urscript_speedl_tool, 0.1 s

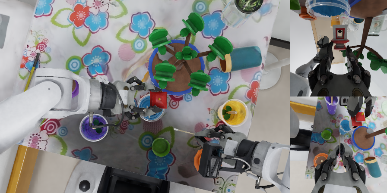R 146 701 -55, -73 63 25, 16 -19 97, 2. L 41 688 36, 92 38 -4, 4 1 100, 36. Camera 849, 2 100 6, 100 -2 0

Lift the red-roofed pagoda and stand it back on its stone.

speedl(in_tool([-0.006, 0.061, 0.036, 0.00, 0.39, -0.37]), a=5) # right
rq_move(255) # right
speedl(in_tool([-0.007, -0.044, 0.008, 0.11, 0.00, 0.07]), a=5) # left
rq_move(202) # left
